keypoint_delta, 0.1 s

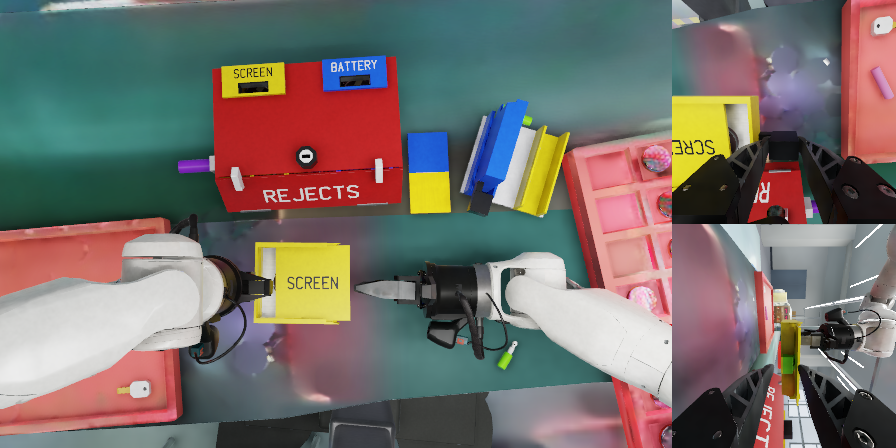R 0 757 -17, -100 1 1, -1 -100 0, 32. L -186 737 -15, 0 100 0, -100 0 1, 32. Camera 868, -5 99 9, 100 5 0

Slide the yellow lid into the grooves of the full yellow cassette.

R499499503500503500501494500 L500500500515500500485500500
